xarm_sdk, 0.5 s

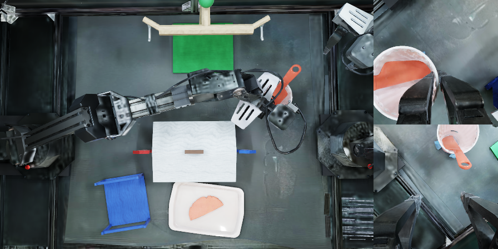R 201 -337 235, -31 24 -92, 61 79 0, 53. L 94 -198 104, -22 -49 -84, -80 58 -14, 2. Camera 5 0 900, 7 2 -100, -1 -100 -2
right.set_servo_cartesian([201.0, -337.2, 235.2, 179.9, -22.9, 142.5])
right.set_gripper_position(718)
left.set_servo_cartesian([93.7, -197.8, 103.5, -170.8, -31.5, -130.9])
left.set_gripper_position(30)

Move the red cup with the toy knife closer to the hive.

right.set_servo_cartesian([201.0, -337.3, 235.0, 180.0, -22.9, 142.5])
right.set_gripper_position(728)
left.set_servo_cartesian([93.9, -198.0, 104.8, -170.8, -31.5, -130.9])
left.set_gripper_position(350)
